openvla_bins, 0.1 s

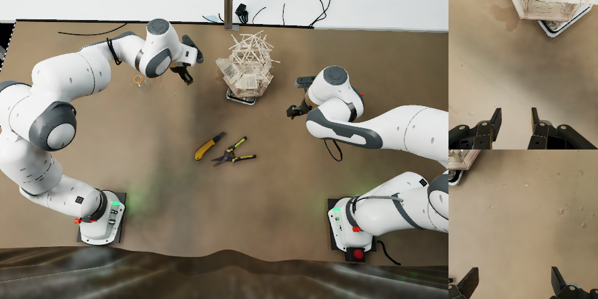R 322 -135 1187, 0 23 97, 100 -9 2, 90. L -164 -300 1233, 11 25 96, 57 77 -27, 42. Camera 1273, -1 -32 -95

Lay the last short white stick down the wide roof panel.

128 128 128 128 128 128 255 118 130 131 127 126 128 236
